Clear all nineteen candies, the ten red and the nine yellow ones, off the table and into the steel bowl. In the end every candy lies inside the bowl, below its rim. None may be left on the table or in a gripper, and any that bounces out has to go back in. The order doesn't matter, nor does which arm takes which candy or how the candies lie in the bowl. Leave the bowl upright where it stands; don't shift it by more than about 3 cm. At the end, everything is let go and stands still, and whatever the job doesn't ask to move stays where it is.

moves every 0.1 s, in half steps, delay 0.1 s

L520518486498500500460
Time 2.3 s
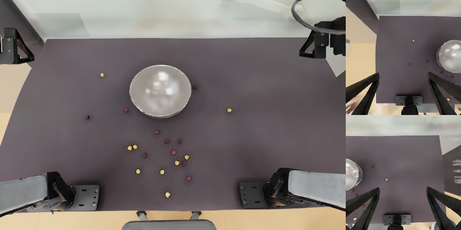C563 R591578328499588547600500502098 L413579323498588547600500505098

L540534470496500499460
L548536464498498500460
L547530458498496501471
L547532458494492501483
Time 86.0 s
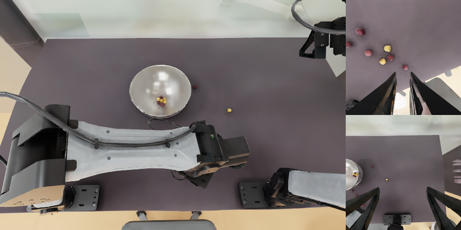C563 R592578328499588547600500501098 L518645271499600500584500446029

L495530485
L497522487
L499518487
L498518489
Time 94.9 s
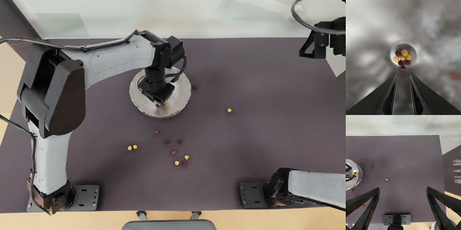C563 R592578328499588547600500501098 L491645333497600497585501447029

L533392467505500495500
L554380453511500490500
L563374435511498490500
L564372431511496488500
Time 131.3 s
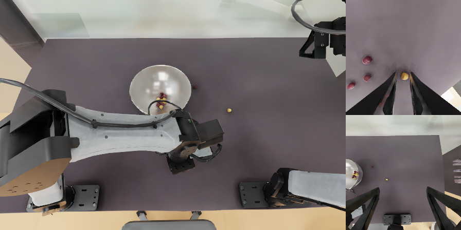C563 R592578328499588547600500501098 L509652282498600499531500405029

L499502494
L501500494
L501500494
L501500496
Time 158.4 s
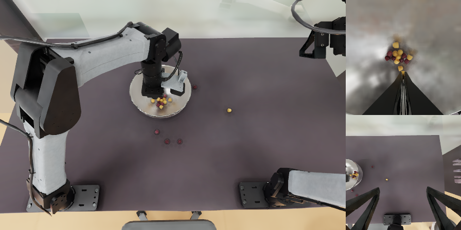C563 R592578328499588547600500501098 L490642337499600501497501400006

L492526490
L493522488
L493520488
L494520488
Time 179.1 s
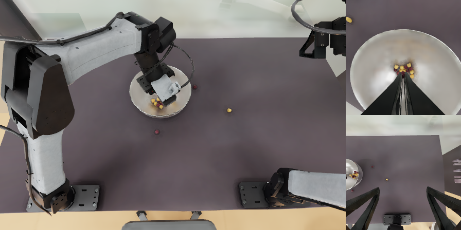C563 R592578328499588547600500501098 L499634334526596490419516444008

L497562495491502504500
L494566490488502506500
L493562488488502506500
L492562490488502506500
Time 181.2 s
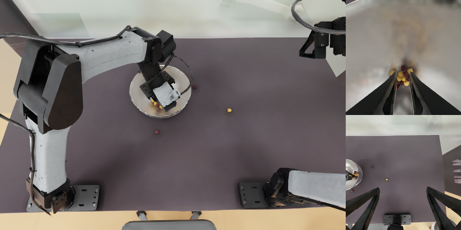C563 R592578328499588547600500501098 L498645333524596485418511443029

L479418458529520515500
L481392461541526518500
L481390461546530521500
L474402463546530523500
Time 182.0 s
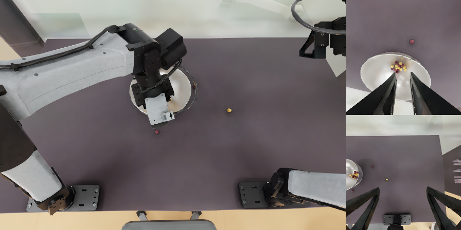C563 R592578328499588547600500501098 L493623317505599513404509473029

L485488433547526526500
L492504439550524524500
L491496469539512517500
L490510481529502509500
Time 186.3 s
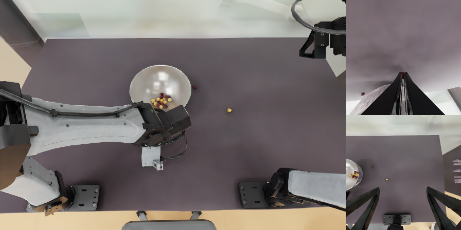C563 R592578328499588547600500501098 L486646304488593535401493485007

L541378473486460462500
L539382484482458463500
L536418494486468470500
L530452497491480475500
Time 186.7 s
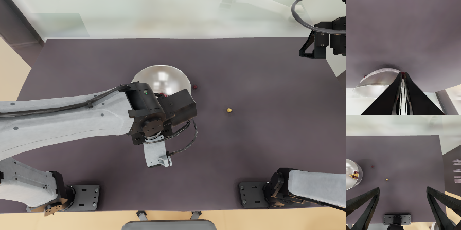C563 R592578328499588547600500501098 L490629301494596528406504467007

L517478496493490484500
L513482497496496489500
L513482499498498491500
L513482499498498491500
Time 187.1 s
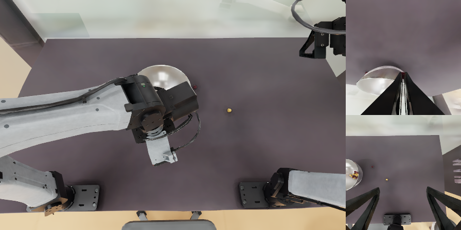C563 R592578328499588547600500501098 L491629300496597526407506464007

L510482500498498491500
L506488499499500494500
L504492501
L502496500
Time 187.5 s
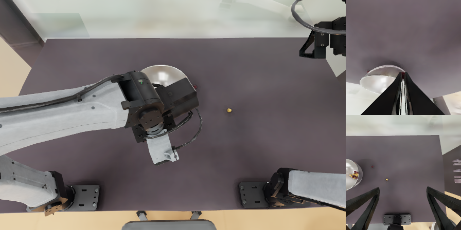C563 R592578328499588547600500501098 L492627300499597525407509463007

hold
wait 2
L504476528493488494500
L510450556486476489500
L514460579483470484500
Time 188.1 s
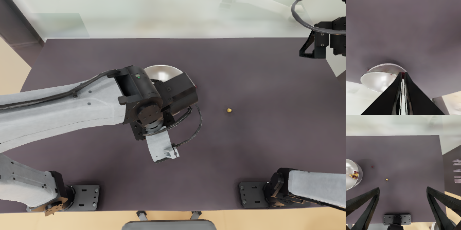C563 R592578328499588547600500501098 L492620305501597523410511457007

L514494579479470485500
L507520557479478491500
L506538553481482493500
L506550555483484494500
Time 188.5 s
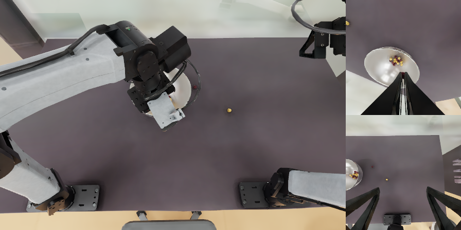C563 R592578328499588547600500501098 L493618318507598517419515443007

L502554554484486496500
L502560560488492497500
L506560563492500498500
L504560563494504501500
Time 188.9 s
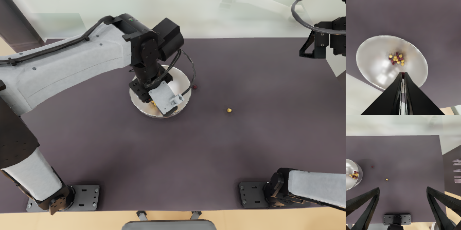C563 R592578328499588547600500501098 L492624328508599513425514436007

L501564564495506503500
L501564564496506501500
L500560560496506501500
L501550539495508503500
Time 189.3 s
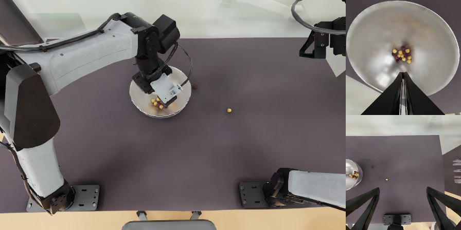C563 R592578328499588547600500501098 L492631339508599512425514435007

L503550523498508501500
L507552514498508501500
L502558509495506503500
L496566501490504506500
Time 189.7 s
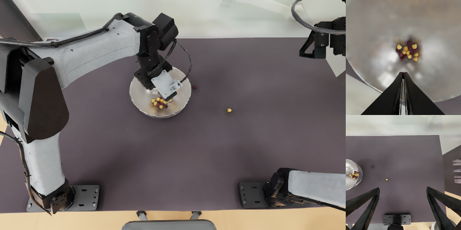C563 R592578328499588547600500501098 L493634344510598514425517437007

L492566498490504506500
L491564494490504506500
L492562492490504506500
L490564489488504507500
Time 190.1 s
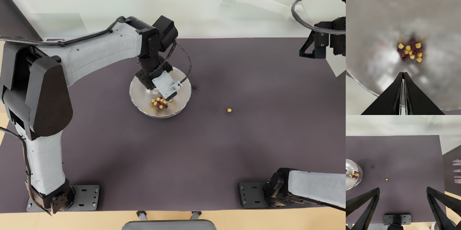C563 R592578328499588547600500501098 L493637345511598515425518437007

L490566489488504507500
L491562488490504508500
L491554486490504506500
L489550485490504506500
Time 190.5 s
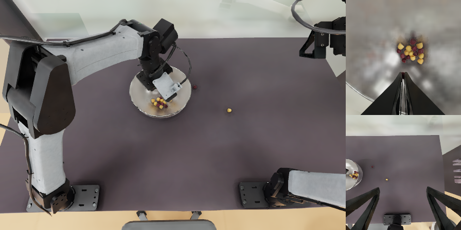C563 R592578328499588547600500501098 L493639346511598514424517437007

L491546486490504506500
L491544486490502506500
L491544486490502506500
L493538488492502506500
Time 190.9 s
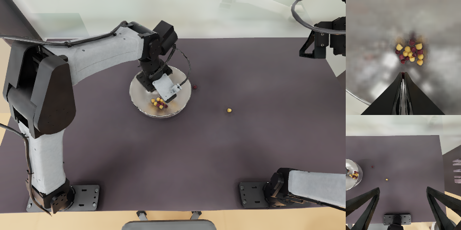C563 R592578328499588547600500501098 L492642345510599512424515437007

L496524493495502505500
L499510498
hold
hold
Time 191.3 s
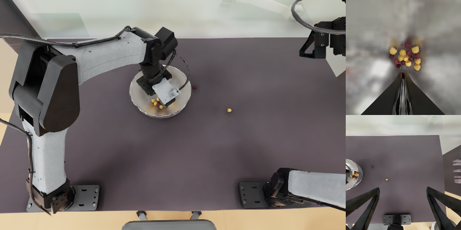C563 R592578328499588547600500501098 L492645344508599510423512437007

hold
R485526501496502501460 L500498500500500500522
R471552501491506502460 L500498500500500500522
R463566500489508502460 L500496500500500500511
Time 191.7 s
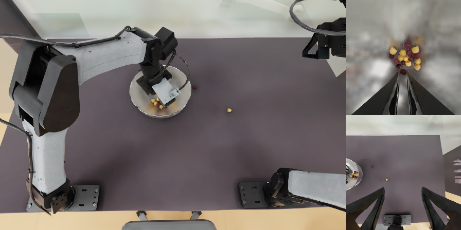C563 R589582329498589545600501503059 L492645344508599510423512437029

R464568496485516501471 L486476489500494498500
R464568494483520502483 L474456480502488499500
R468564495483522502500 L467440476505484497500
R470568497481524502500 L467412482511476490500
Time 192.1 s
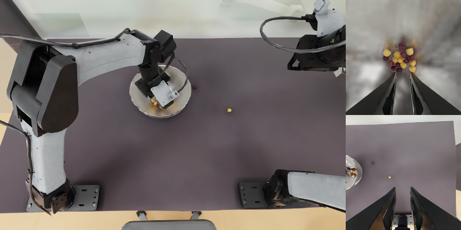C563 R582593328498593536600503498031 L489645341506599508424510436029

R467574500479524501500 L463404481513468489500
R469576501477524501500 L464416479512466491500
R469580501477524501500 L462422479510462492500
R467580500477524501500 L456426477510460494500
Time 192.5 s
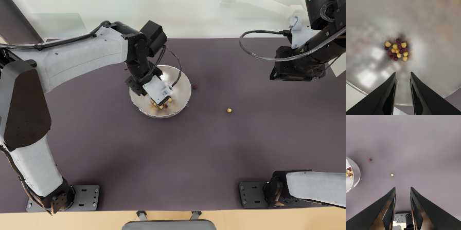C563 R576604328499597526599504490031 L484634338510599514434517427029

R467576499480522499500 L453428481510462494500
R466578498478522499500 L446430483512460493500
R464578498477524501500 L440436484512460493500
R466576498479522501500 L440444484512460494500
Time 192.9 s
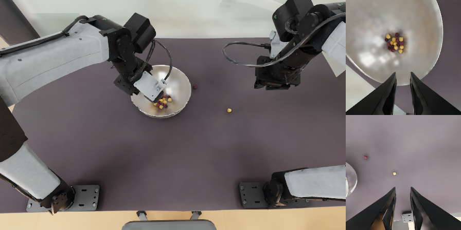C563 R569616329500599515598503481031 L477625335510598519448521417029

R466578496479522501500 L436448485512460494500
R460580495477522501500 L429452485512460494500
R460578495477520503500 L429456487510462494500
R463582493483516502500 L427456487512462494500
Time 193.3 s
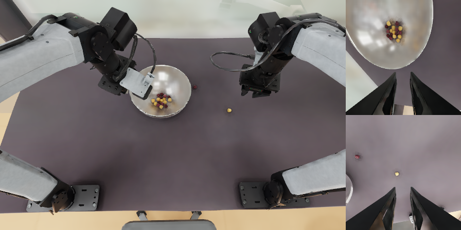C563 R564627329501600504596500472031 L467620332509597524464526410029

R464584494489512502500 L427458485512462494500
R470578489490508500500 L431460486510464494500
R482554488490506500500 L426458485512462494500
R493530488492506500500 L420458483512458493500
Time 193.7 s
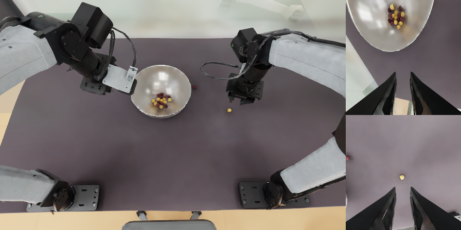C563 R559638329500600500595500469031 L457616331508595529480530407029

R496514493 L434464483510464494500
R496512493 L434460484510464494500
R496512493 L432464484510464494500
R497512493 L436466485510466494500
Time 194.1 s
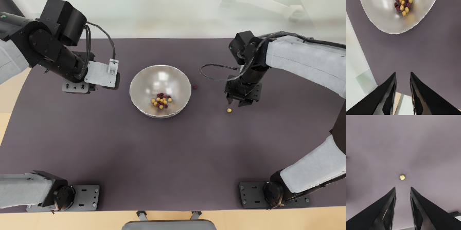C563 R559639329500600500594500467031 L445611329505594534498534406029

R497512493 L446468483507476496500
R497508495 L455472483504486499500
R499504498 L460476487502492499500
L470474489
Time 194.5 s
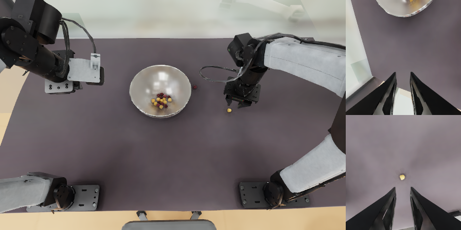C563 R558640329500600498594499467031 L437609328502594534509534406029

L479472491507500497500
L485470492509502498500
L485468492509502498500
L485470492507502497500
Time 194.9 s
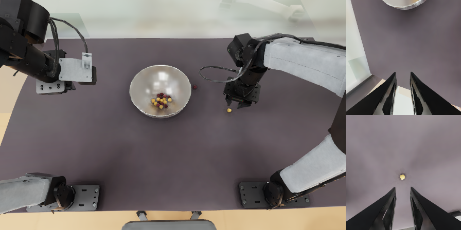C563 R558640328500600498594499467031 L433608327502594534510534406029

L485470494507502497500
L489468495509502498500
L495468497509502498500
L500468498511502498500
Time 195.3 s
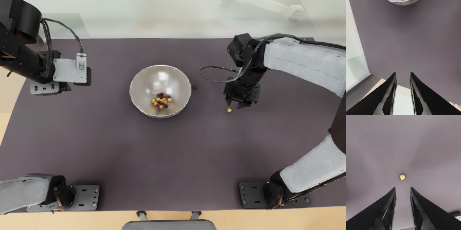C563 R558640328500600498594499467031 L431608326502594533510533406029

L500468500511500498500
L500468500511500498500
L500470500509500498500
L500472502508500500500
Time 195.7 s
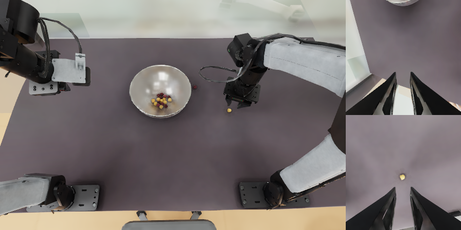C563 R558640328500600498594499467031 L431607326503594535509534407029

L501482502
L500492500
hold
hold
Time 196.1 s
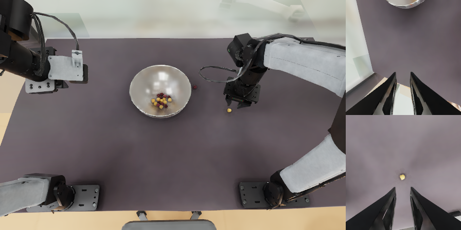C563 R558640328500600498594499467031 L431604326503593537509537407029

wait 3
R500518502
R501534506
R501540502
R502526499
R502520499
